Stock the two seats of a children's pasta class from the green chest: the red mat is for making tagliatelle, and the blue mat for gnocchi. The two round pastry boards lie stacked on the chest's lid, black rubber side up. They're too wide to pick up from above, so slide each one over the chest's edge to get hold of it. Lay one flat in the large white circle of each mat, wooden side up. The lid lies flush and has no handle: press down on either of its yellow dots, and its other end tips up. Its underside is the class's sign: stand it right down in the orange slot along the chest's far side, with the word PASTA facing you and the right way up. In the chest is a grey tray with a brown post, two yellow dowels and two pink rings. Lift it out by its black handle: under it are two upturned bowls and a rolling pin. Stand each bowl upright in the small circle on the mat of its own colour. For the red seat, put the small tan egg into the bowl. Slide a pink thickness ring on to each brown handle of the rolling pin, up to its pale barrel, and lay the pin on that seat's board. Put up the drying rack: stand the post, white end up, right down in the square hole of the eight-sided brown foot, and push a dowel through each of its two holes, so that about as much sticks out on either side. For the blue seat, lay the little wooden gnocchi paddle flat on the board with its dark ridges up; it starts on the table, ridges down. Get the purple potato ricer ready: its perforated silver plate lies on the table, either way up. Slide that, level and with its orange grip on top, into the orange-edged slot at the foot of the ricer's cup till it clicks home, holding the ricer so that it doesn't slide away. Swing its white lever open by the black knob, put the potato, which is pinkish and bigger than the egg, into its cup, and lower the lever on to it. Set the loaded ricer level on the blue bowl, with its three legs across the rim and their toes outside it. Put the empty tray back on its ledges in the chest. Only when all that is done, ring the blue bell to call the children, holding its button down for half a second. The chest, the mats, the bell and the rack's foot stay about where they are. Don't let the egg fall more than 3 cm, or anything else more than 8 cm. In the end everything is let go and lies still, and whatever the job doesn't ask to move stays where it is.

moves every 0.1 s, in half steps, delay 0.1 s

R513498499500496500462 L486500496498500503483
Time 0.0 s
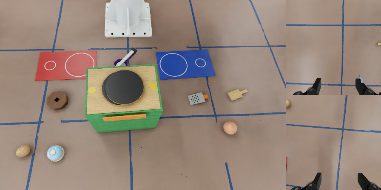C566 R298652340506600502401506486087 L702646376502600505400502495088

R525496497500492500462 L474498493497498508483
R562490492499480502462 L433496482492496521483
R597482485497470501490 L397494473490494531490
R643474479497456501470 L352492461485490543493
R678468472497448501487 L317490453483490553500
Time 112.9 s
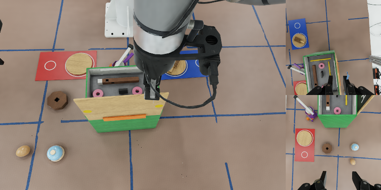C566 R407614313500600500509500400066 L508601299500600500491500400030

L479490522499648502500
L472504530499662502500
L464522539500672500500
L458538544500676500500
L456556551500680500500
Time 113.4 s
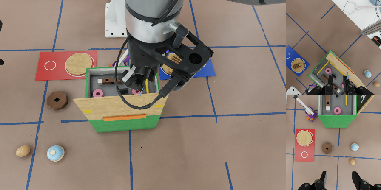C566 R407614313500600500509500400066 L505600302500600500425500433030

L453568553500680500500
L451580556500682500500
L449588558500682500500
L448596560500682500500
L449602558500680500500
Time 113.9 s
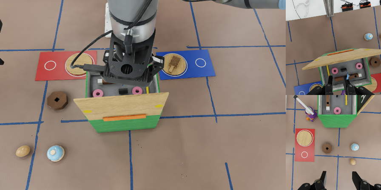C566 R407614313500600500509500400066 L498611310500600500402500521030

L453602553500674500500
L458600549500666500500
L465586541500646500500
L472576534500626500500
L477556526500596500500
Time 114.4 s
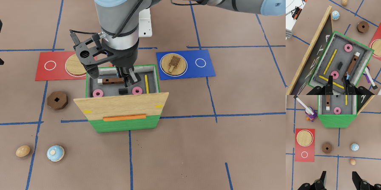C566 R407614313500600500509500400066 L491625318500600500454500589030

L484542518500572500500
L491528511500546500500
L494516506500526500500
L498508503500514500500
L499504502500506500500
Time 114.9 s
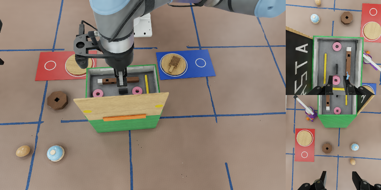C566 R407614313500600500509500400066 L489631320500600500489500599030

hold
hold
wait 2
L500516500
L500532500
L503568499
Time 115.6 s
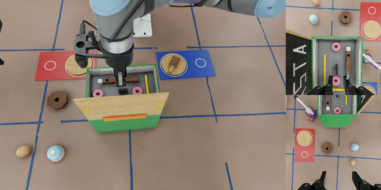C566 R407614313500600500509500400066 L489632320500600500491500600030

L503600499
L503604499
L503600499
L503582499
L503568499
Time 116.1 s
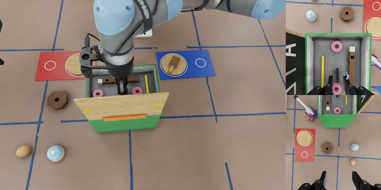C566 R407614313500600500509500400066 L489645320500600500491500600030

L503546499
L502528501
L500516500500500500470
L500508500500500500470
L500504500500498500470
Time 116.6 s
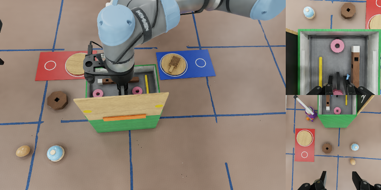C566 R407614313500600500509500400066 L489652320500600500491500600030

hold
L500500500500498500481
L500500500500500500491
L500500500500500500491
L500500500500500500491
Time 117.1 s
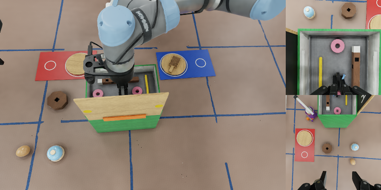C566 R407614313500600500509500400066 L489652320500600500490500600009

L500488500
L500476500
L500458500
L500438500
L498420496
L499408494
L508392498
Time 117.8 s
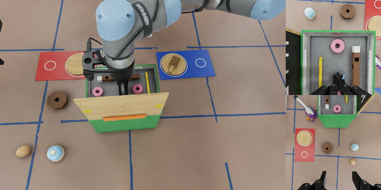C566 R407614313500600500509500400066 L490647321501600500490500599009

L517378499
R513502501 L547378504
R525506502 L572380510
R562512506 L611398515
R596516508 L647418521
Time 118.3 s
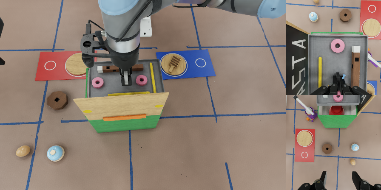C566 R408614313500600500509500400066 L494630321500600500490500600009

R644524512 L673446526
R679530516 L689470529
R707536516 L696500531
R724538520 L699522533
R733540521 L695548532
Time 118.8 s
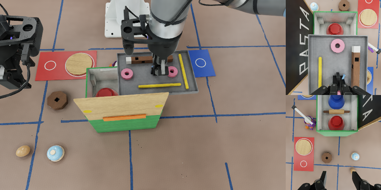C566 R430618315500600500509500400066 L519624325500600500490500600009

R736540523 L688566531
R737540521 L678588529
R737540521 L669606528
R718536521 L654624526
R702532520 L642638523
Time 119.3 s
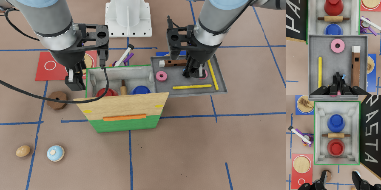C566 R464624318500600500509500400066 L547636330500600500490500599009

R659524517 L625654519
R622518513 L609666519
R579512509 L591680517
R546506505 L579688514
R527502503 L563694513
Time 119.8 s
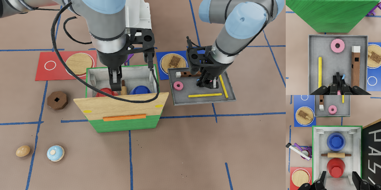C566 R487628320500600500509500400066 L565659333500600500490500600009

R513500501 L550698510
R507500500 L538684507
L529668506
L518634504
R496500500 L512606503
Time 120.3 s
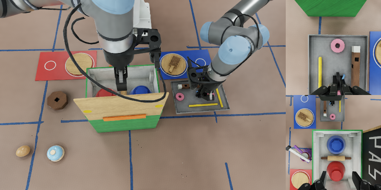C566 R490629320500600500509500400066 L572687334500600500490500600009

R496500500 L506580501
R496500500 L504562500
R496500500 L500540500
R496500500 L497524498
R496500500 L497512498500502500519
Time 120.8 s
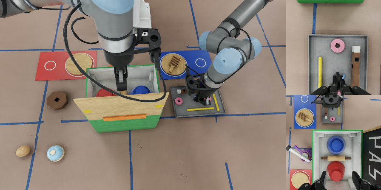C566 R490629320500600500509500400066 L574700335500600500490500599009

L497504498500502500519
L497500498500502500519
L497500498500502500519
L497498498500500500514
hold
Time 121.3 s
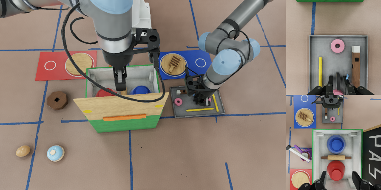C566 R489629320500600500509500400066 L574701335500600500491500600028

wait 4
R512508500 L500486500
R522518502 L500474500
R551542506 L497438501497500505506
R577564513 L499406502495498511506
R595586515 L486368510483492534506
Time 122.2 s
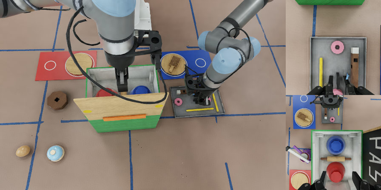C566 R491631320500600500509500400066 L573698335500600500490500600028

R605600516 L471338520474486557506
R588612515 L445318539467480576500
R565620513 L422306557461478589500
R541608509 L400304577462478594500
R524594508 L385306593463478597500
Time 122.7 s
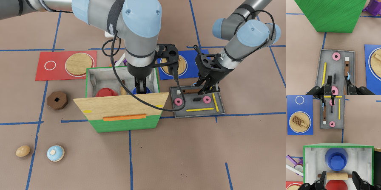C566 R504645322500600500509500400066 L567675338472595485481510598034

R513576506 L372314606467480597500
R506564506 L365322614470482597500
R502546504 L359326619473484596500
R501530503 L358330621474486597500
R501518503502498501460 L357334623475488600500
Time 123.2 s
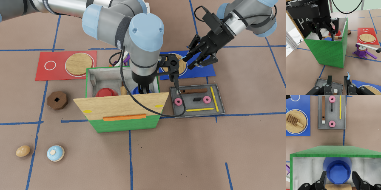C566 R506656322500600499509499400066 L547648353434567465465514593034

R498512503502498501460 L358336621474490602500
R498508503502498501460 L372346611476492598500
R500506504 L387358601479494593500
R501504503500500500460 L415388579484494578500
R499500502500500500460 L439414559488496561500
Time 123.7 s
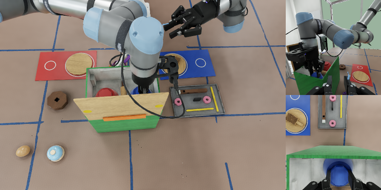C566 R506657322500600500510500400045 L526625370413521456456506590034

R499498502500500500460 L462446538492498540500
R499498502500502500460 L479468522495498523500
L490484512497500512500
L496492507
L498496503
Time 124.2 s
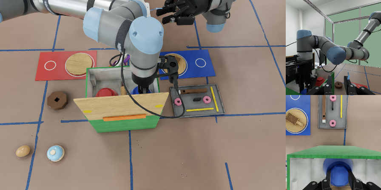C566 R506657323500600500510500400045 L520616375411501454454500589034

hold
hold
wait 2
R501484498 L488502493
R501470498 L478502486
R501428498 L447502472
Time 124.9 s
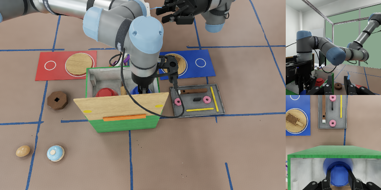C566 R506657323500600500509500400045 L519616376411500455455500589034

R502388497 L422500458
R502354497 L422500456
R502334497 L425500458
R501350498494500487490 L448500470
R500372500489502476490 L468500480
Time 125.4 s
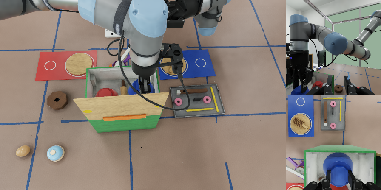C566 R506641323500600500509500400045 L510616371411500455455500589034

R495398508480506452490 L481500488
R488422516476510433490 L493500493
R475438532474512413490 L496500495
R466444547475512397490
R454448566481510387490
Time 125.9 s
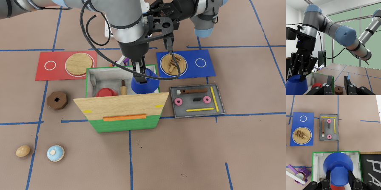C566 R506627324525596490504489401045 L506616369411500455455500589034

R444452578487506381490
R435454592498500379490
R429460602504494377490
R426464607513486374490
R421466611518478370490
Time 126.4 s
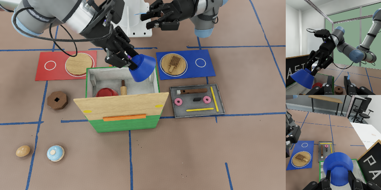C566 R500621334572567483492483402045 L506616369411500454454500589034

R420472605522472375490
R420474601525466377490
R426478588525466393490
R432482575522468408490
R442488558517474431490
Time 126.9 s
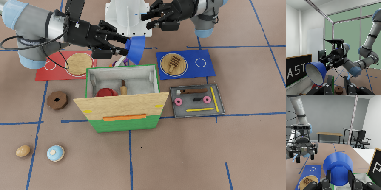C566 R493617345597525494495493400045 L506616369411500454454500589034

R457492542513480454490
R473496523507488474490
R485498512503494488490
R494500506501496494490
hold
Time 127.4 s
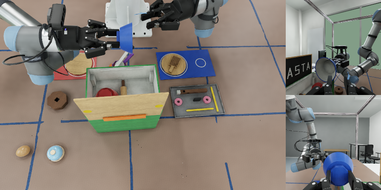C566 R487616351600501504504500400044 L506616369411500454454500589034

hold
hold
hold
hold
hold
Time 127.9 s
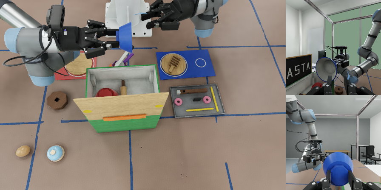C566 R487616351600500505505500400044 L506616369411500454454500589034

L492500495
L482500491
L458500476
L437500465501498498500
L427498459
L423498457
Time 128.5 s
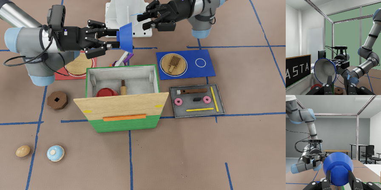C566 R487616351600500505505500400044 L502616367411500454454500589034

L435498461
L446500469
L464500478
L479500484
L489500491501500498466
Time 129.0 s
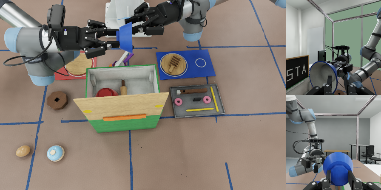C566 R487616351600500505505500400044 L493616362411501454454500589034

L496500495501500498466
L499500497501500498466
L501500498
L503500499500500500477
L502498501499500502491
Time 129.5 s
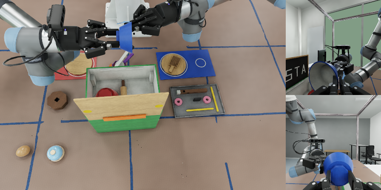C566 R487616351600500505505500400044 L492616361411502454454500589007

hold
hold
hold
hold
hold
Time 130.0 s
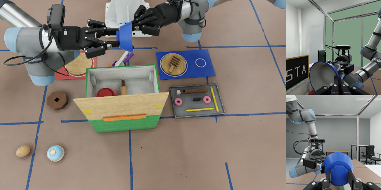C566 R487616351600500505505500400044 L492616361411501454454500589004

R499502497500502500522
R499502497500502500522
R499502497500502500522
R499502497502502501522
R488502497499500502522
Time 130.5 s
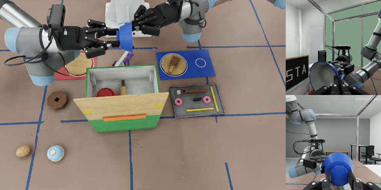C566 R487616351600500505505500400052 L492616361411501454454500589004

R478500501500500500508
R450498501500502500468 L510502506
R426498501500504500468 L522502514
R412498516500516500468 L544506523500496488496
R405496530500530500490 L564508530499494478496
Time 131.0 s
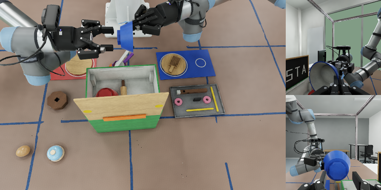C566 R482616351600500504504500400062 L493616362411501454454500589004

R404496567500544500475 L592526541499488457496
R403498602500554500492 L618540553497484437496
R408498617500556500500 L645564563497482422496
R415496621499556502500 L667584569497482411496
R430496600499546502500 L679602572498484409496
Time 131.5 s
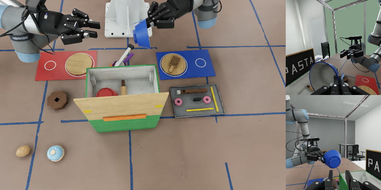C566 R468616361598500482482501402034 L507621368417521448450512586004

R446496579499538502500 L685614574498486409496
R464496553499524502500 L688624573501490411496
R478496531499516502500 L688630573502494414496
R488498519500508500500 L687634570505496416496
R494498510 L687636570507498417496
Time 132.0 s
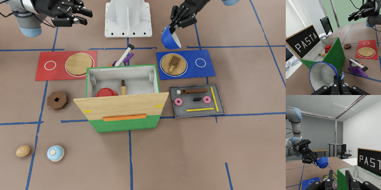C566 R461616372593500464464500407034 L534638379439555443455535582004

R499498506 L686638569511500419496
R500498504 L686638569513502419496
L686638569516504418496
L686636569518506415496
L673624563520508418496
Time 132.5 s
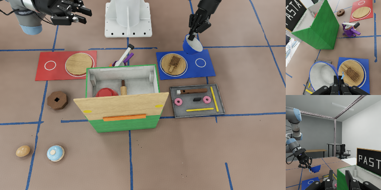C566 R460616373593500463463500407034 L561660390467579447473546585004

L659612559522508424496
L626586548519506439496
L597564537516504451496
L563540523510504469496
L538524514507502481496
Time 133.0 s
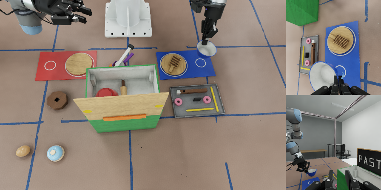C566 R460616373593500463463500407034 L582675398496590457492543590004

L519512507504502490496
L510506504
L504502500
hold
hold
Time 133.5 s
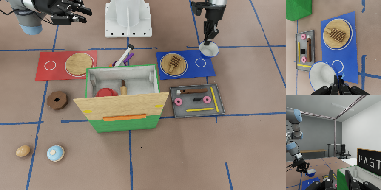C566 R460616373593500463463500407034 L586677399501591459496541591004

L501514498
L501526498
L499558497
L497584498
L497588498
L497584498
L497568498
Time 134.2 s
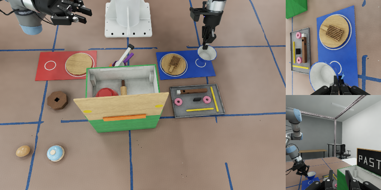C566 R460616373593500463463500407034 L586686399502591459496541591004

L497554501
L497536501
L497522501
L497512501500498500524
L496506502500498500524
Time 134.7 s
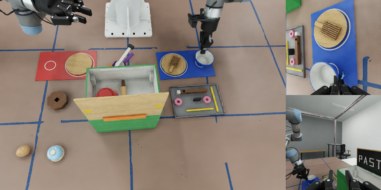C566 R460616373593500463463500407034 L586694399502591459496541591004

L497502501500500500524
L497500501500500500524
L499486506500500500516
L500472512
L493438522503500499534
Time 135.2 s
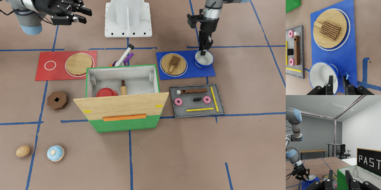C566 R460616373593500463463500407034 L586694399502591459496541591028

L493408531504500500534
L474388515512500500534
L459376498516498501533
L431372459521498501523
L406370424522498502508
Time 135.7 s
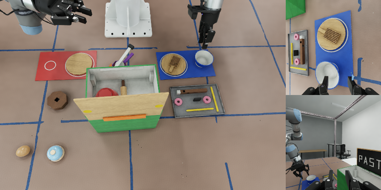C566 R460616373593500463463500407034 L583682402502593462495538592058

L381372392522498502500
L363374369522498502500
L352380353522498502500
L345384344519498503500
L341390339519498503500
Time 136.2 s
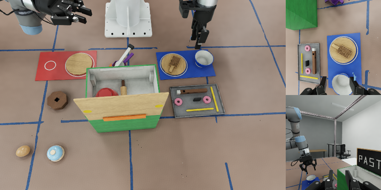C566 R460616373593500463463500407034 L565665386502596473494527596062

L338394337518498502500
L333398336518498502500
L332402335518498502500
L328406338518498502500
L325408338516498501500
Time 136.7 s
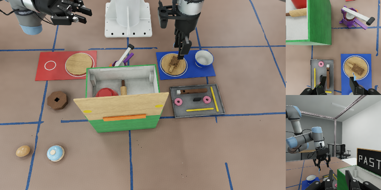C566 R460616373593500463463500407034 L540650362501599483493517598062

L320410342516498501500
L318412346516498501500
L314414353516498501500
L311416358518498502500
L320422373515500502500
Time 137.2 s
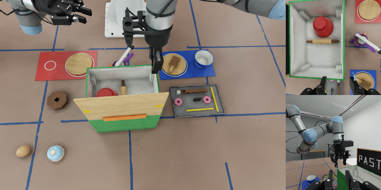C566 R460616373593500463463500407034 L513638339501600492491508599062

L331428385515500502500
L365442411511500502500
L394454431509500501500
L433470456506500501500
L460480473
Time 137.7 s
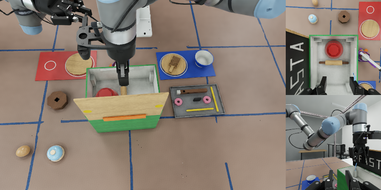C566 R460616373593500463463500407034 L489629323501600499491501600062

L482488484
L492492490
L499494494
L500496496
L502496497
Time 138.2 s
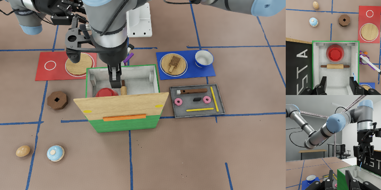C566 R460616373593500463463500407034 L485628321500600500491500600062

hold
hold
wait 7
L494514499
L485522498
L461550494
